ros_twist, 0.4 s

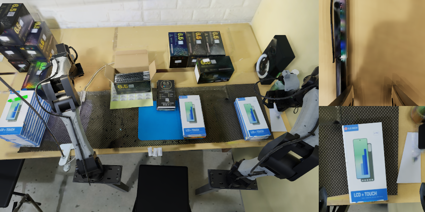R 287 -446 222, 39 5 -92, 10 -100 -1, 98. L 524 518 13, 31 16 -94, 45 -89 0, 40. Camera -125 24 917, 47 1 -88, 4 -100 0

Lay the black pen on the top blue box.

right_twist: {linear: {x: 0.000, y: 0.000, z: 0.000}, angular: {x: 0.00, y: 0.00, z: 0.00}}
right_gripper: {position: 0.098}
left_twist: {linear: {x: -0.018, y: 0.059, z: -0.019}, angular: {x: 0.00, y: 0.01, z: -0.07}}
left_gripper: {position: 0.039}
